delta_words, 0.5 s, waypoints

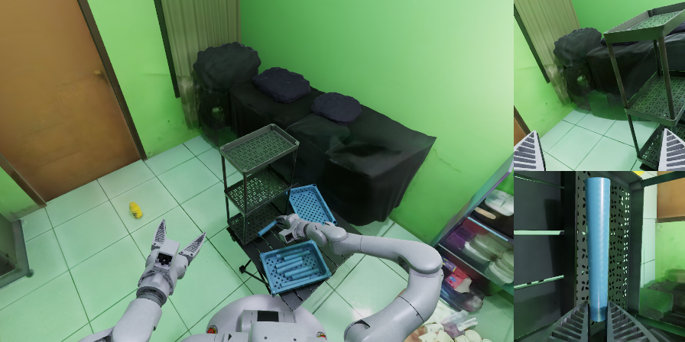R 129 1104 724, -45 66 60, -39 -75 53, 15. L -208 701 428, 6 34 94, 95 27 -16, 119. Camera 1187, 2 72 70, 100 -2 0

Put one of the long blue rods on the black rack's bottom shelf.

R left 63 down 22 away 76 tipaway 3 tipleft 2 close 15
